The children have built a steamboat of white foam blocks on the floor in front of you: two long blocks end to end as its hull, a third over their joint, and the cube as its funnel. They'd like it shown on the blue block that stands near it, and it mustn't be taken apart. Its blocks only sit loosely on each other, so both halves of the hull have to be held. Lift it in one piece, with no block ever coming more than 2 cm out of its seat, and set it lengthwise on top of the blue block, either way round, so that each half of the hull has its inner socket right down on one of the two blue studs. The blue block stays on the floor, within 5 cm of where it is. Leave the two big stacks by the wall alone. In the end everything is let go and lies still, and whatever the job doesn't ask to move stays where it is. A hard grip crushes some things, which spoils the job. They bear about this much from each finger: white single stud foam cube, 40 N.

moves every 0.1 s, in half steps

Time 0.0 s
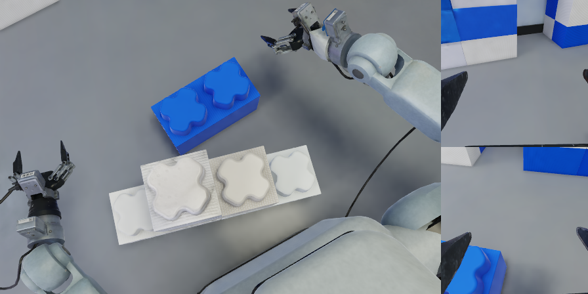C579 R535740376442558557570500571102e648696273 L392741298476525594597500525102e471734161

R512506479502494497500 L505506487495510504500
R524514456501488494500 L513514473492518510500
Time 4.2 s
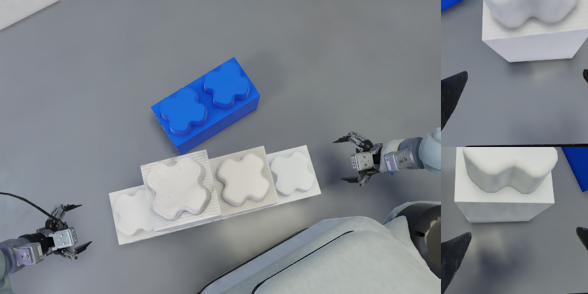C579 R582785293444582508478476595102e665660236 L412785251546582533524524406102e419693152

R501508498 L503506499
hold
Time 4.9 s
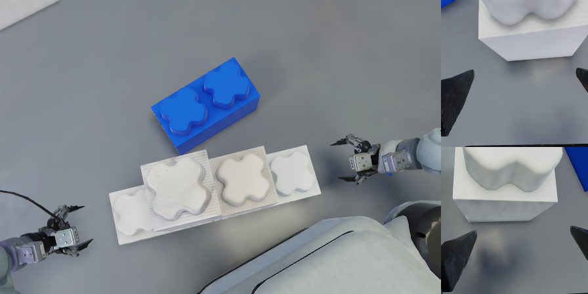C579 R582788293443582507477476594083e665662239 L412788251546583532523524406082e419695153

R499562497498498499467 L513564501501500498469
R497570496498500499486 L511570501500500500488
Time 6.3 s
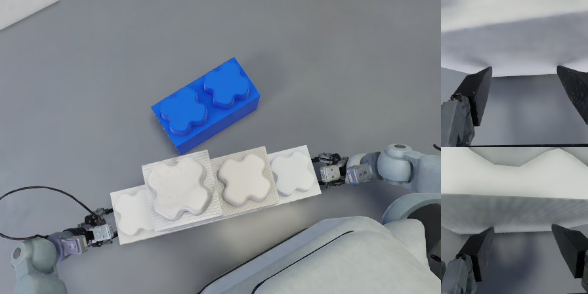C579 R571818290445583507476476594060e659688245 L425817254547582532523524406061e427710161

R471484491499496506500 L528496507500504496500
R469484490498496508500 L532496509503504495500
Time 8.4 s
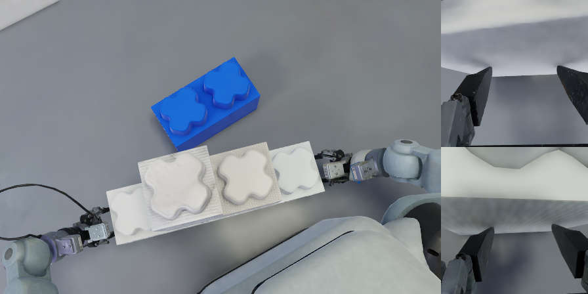C579 R571805291445583507476476594060e663676249 L425805254546583532525523406061e422701156

R456372492499496511500 L544390524505506491500
R456374496499496511500 L542390528505506491500
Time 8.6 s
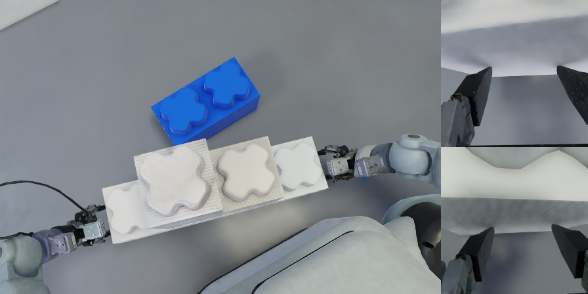C579 R571795292445583507476476594060e664667250 L425795255546583532525522406061e420696154

R455380498499494511500 L542396528507506492500
R458400497499494511500 L543416526507506492500
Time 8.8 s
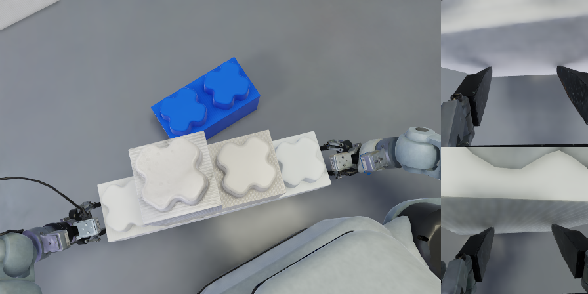C579 R571786294445583507476476594060e665662248 L425786257546583532525523406061e418692153

R459414496499494511500 L543432526507506492500
R460444489499496511500 L544458520505506491500
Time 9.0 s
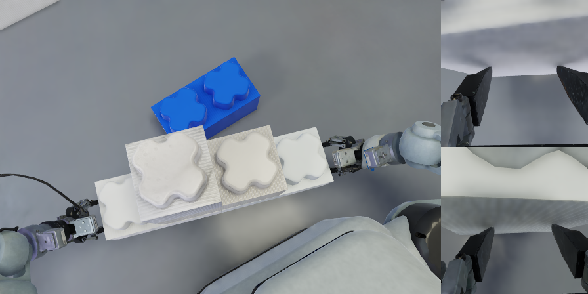C579 R571781295445583507476476594060e666661245 L425781258546583532524523406061e417690153

R459464487500496512500 L544476515505506491500
R461474480499496511500 L544488511505506491500
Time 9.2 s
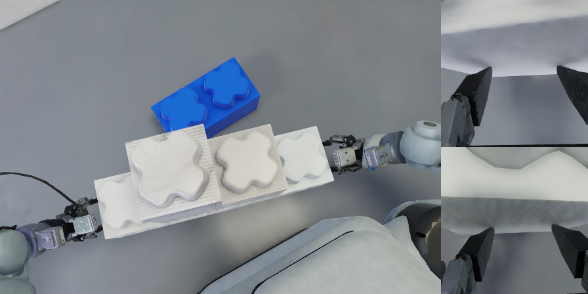C579 R571780295445583507476476594060e666660245 L425780258546583532524523406061e416690153

R460474482499494511500 L544490511505506491500
R459474484499494511500 L543490510505504491500
R460474482499494511500 L544490511505504491500
R460474482499496511500 L545490509505506491500
R461474483499496511500 L545490509505506491500
R460460489499494511500 L542474512505504491500
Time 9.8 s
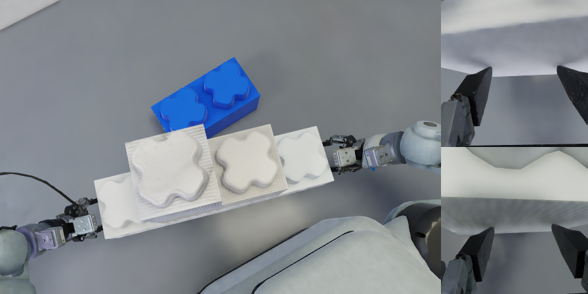C579 R571780295445583507476476594060e666660244 L425780258546583532524523406061e416689153

R461446496500492509500 L540460515504504493500
R458424513500490509500 L537436525504502493500
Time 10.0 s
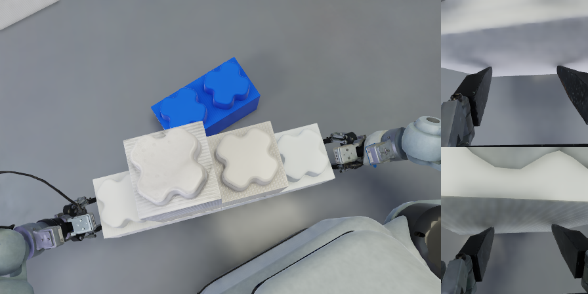C579 R570776297445583506475477594060e666660243 L425776259546583532525522406061e416688152

R458410530500490509500 L537418532504500493500
R454410550501488510500 L536418543506500494500
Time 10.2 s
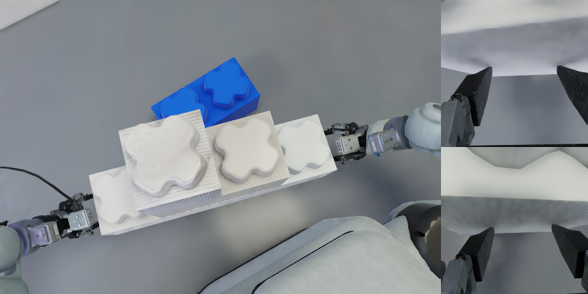C579 R569769302445583504473477594060e666660244 L425769261545583532527522406061e415685153

R455420557500486509500 L538428546507500492500
R456438563501486507500 L540444547507498492500
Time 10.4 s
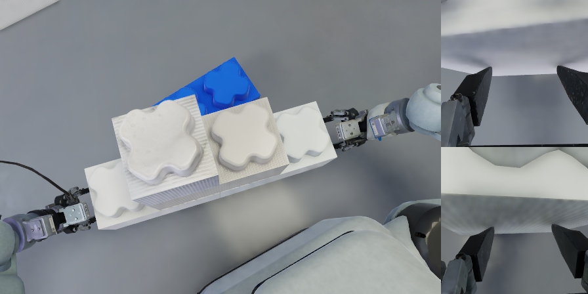C579 R568763309444583503470477593060e665660249 L424764265544583534529522407061e414685154

R460454560501488507500 L542456548507498492500
R462464543501488507500 L544466540505500491500e492504518
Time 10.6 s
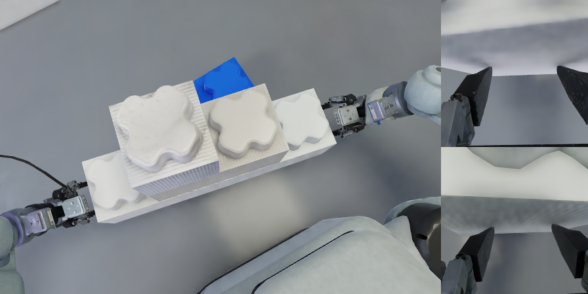C579 R567761316445583502468477592060e665660255 L424761269543583535532523408061e413686155

R462470543500488509500 L542474539505500491500e492504523
R457472549500486509500 L541478541504500493500
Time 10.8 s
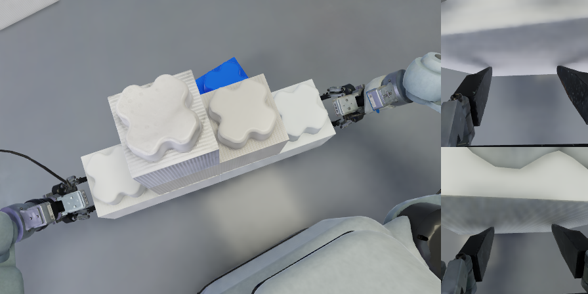C579 R566759322444583501466477591060e664660261 L424760272542583536534523409061e412686157

R461476545499488506500 L541482541505500491500
R461478542498488508500 L542486539505500491500
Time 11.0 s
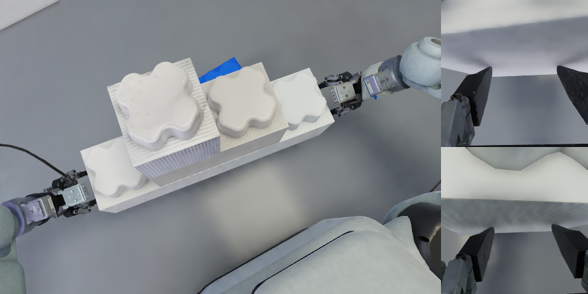C579 R565759329445583500464477590060e662659269 L424759275542583537536523409061e412688159

R456482546498486508500 L540490543504500493500
R458482543498488508500 L543488542504500493500e495512525
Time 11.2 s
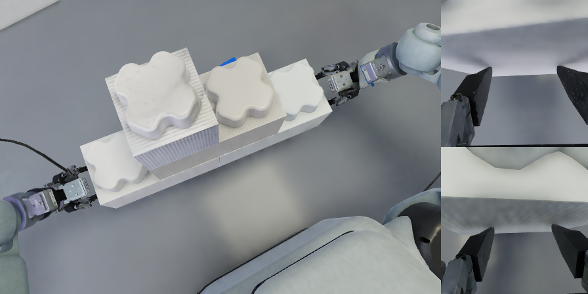C579 R563759335445583498462477589060e659656277 L424759278540583538538523410061e412689161

R458482543498488508500 L543488542505500491500e495508525
R456484546498486508500 L545488543505500491500
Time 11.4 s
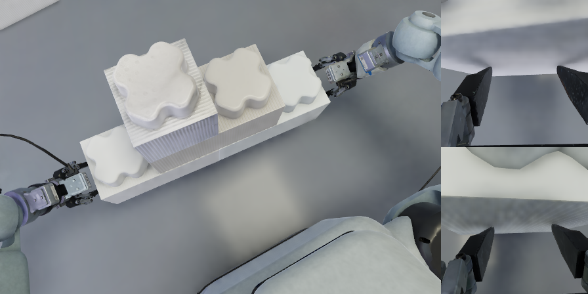C579 R562759341445583496460478589060e656654283 L424759281540583539540522411061e412689163

R457482545501488507500 L544486545505500491500
R457482545500488509500 L544488545505500491500
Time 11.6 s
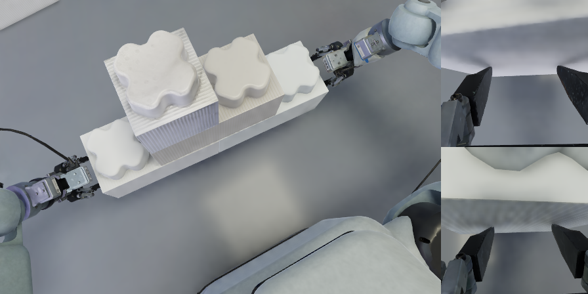C579 R561759348445583495458477588060e651652290 L425759284539583540542522412061e412691166

R453482547500486509500 L544488545505500491500
R453484543498488508500 L546488541505500491500
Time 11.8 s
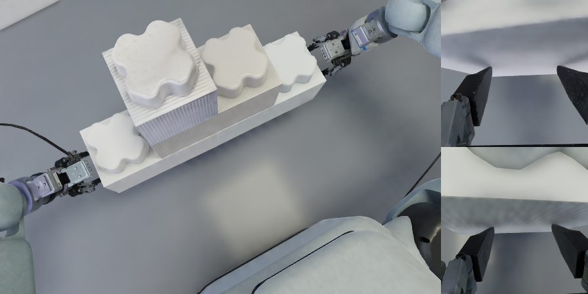C579 R559758355445583494456477587060e647650297 L425759288538583541544522413061e412693168

R453486543498488508500 L545488543506500494500e499510527
R451486546498486508500 L544488548506500494500e497510530
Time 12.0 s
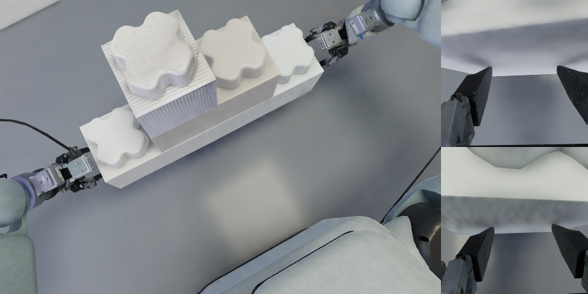C579 R558758361445583493454477585060e642648303 L425759290537583542546522414061e412694170

R453486540498488508500 L545486546505502491500
R452486542498488508500 L547486547505502491500
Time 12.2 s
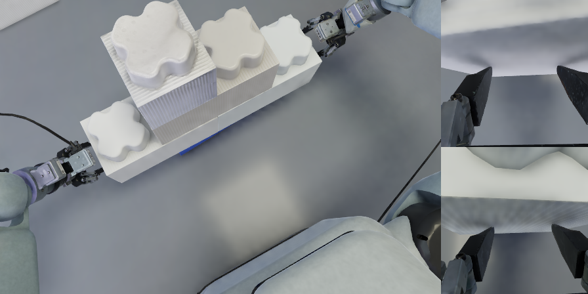C579 R557759367445583491452477585060e636647308 L425759294536583542548522415061e411695173

R448486549498486508500 L546486549506500494500
R450484532500490509500 L545484539506502494500
